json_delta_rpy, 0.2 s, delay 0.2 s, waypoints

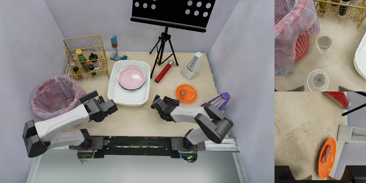R 253 -265 50, 77 -37 -52, 44 -29 85, 31. L 154 238 127, 59 40 -70, 53 -85 -4, 74. Camera -169 -5 954, 49 1 -87, 1 -100 0

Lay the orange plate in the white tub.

{"right": {"position": {"x": 6.8, "y": -9.0, "z": 0.5}, "rotation": {"roll": 0.1, "pitch": -2.6, "yaw": -1.3}}, "left": {"position": {"x": -13.6, "y": -2.6, "z": -5.5}, "rotation": {"roll": -1.8, "pitch": -1.2, "yaw": 0.6}}}
